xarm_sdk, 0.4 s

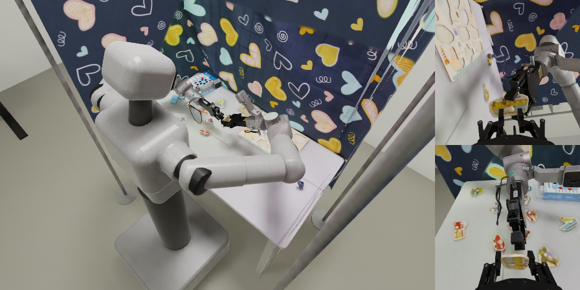R 424 31 136, -12 88 -46, 99 10 -7, 41. L 428 75 128, 4 -100 -7, -19 -8 98, 21. Camera -247 -557 1118, 43 42 -80, 70 -72 0
right.set_servo_cartesian([424.3, 31.0, 136.2, -171.4, -62.1, 88.1])
right.set_gripper_position(503)
left.set_servo_cartesian([428.4, 75.2, 127.7, 94.3, -10.8, 1.3])
left.set_gripper_position(258)

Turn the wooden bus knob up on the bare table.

right.set_servo_cartesian([424.2, 31.1, 136.2, -171.4, -62.1, 88.2])
right.set_gripper_position(0)
left.set_servo_cartesian([425.3, 58.6, 127.4, 93.6, -3.9, 3.9])
left.set_gripper_position(267)
